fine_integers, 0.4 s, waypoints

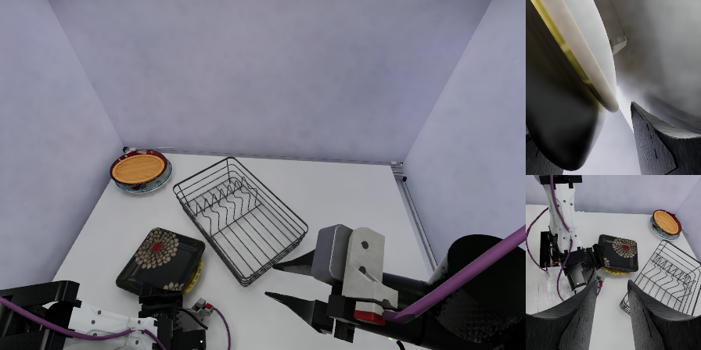R 61 -76 466, 25 95 -16, 95 -21 23, 30. L 173 250 40, 85 32 -42, -47 9 -88, 55. Camera -71 -63 800, 68 3 -74, 6 -100 1
6096,-7609,46567,-14238,-13935,-14491,2957,17287,24981,4004,-15305,13732,-6092,5461

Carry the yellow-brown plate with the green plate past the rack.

6109,-7237,46832,-14108,-13930,-14463,2968,18378,24138,3299,-14829,14119,-6174,1512
